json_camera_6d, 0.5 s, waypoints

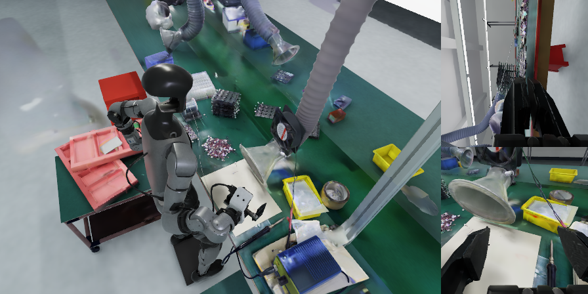R 104 159 836, 64 -38 67, 75 51 -42, 80. L -209 -33 1209, 99 -11 9, 0 67 74, 4. Camera 892, 0 -67 -74
{"right": {"position": [0.104, 0.159, 0.836], "rotation": [0.186, -0.773, -0.607, 0.749, 0.511, -0.421], "gripper": 0.080}, "left": {"position": [-0.209, -0.033, 1.209], "rotation": [0.141, 0.735, -0.663, 0.005, 0.669, 0.743], "gripper": 0.004}}

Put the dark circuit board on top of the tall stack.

{"right": {"position": [0.104, 0.159, 0.836], "rotation": [0.185, -0.772, -0.608, 0.750, 0.511, -0.421], "gripper": 0.080}, "left": {"position": [-0.191, -0.061, 1.150], "rotation": [0.003, 0.748, -0.664, -0.001, 0.664, 0.748], "gripper": 0.001}}
